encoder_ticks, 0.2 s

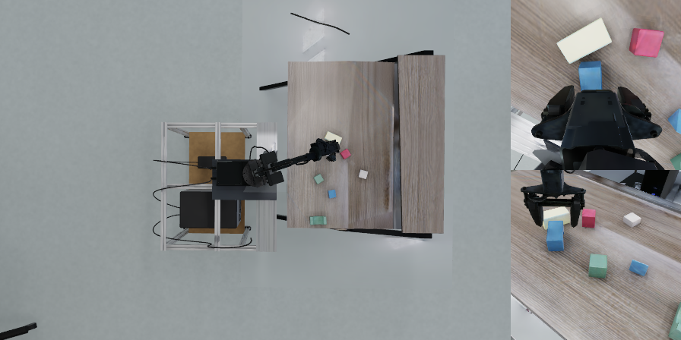R joints 18 4 32 0 56 -21, 251 86 58, -3 -1 -100, 63 -78 -1, 51. Camera 55 17 1978, -3 0 -100, 100 1 -3
2252,2089,2410,2045,2685,1808,51

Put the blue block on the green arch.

2263,2086,2420,2048,2667,1794,51
